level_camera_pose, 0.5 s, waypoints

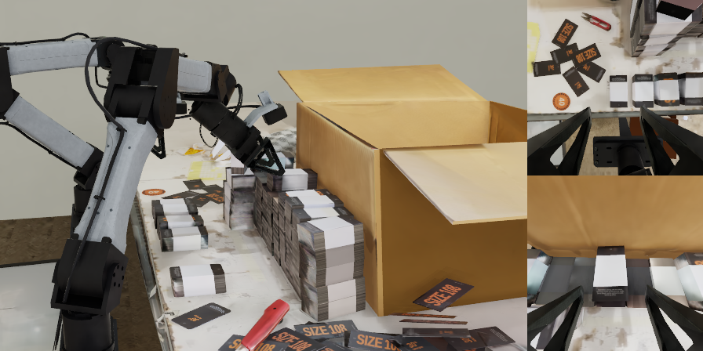R 19 344 1362, 74 66 15, 22 -2 -98, 82. L -232 354 1545, 41 90 10, 22 1 -97, 66. Camera 508, 0 26 97, 100 0 0
R505586591574566515522498402082 L442589636541590510522501403066

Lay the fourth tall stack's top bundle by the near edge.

R508591593574565518525499403083 L442589636541591510522500402067
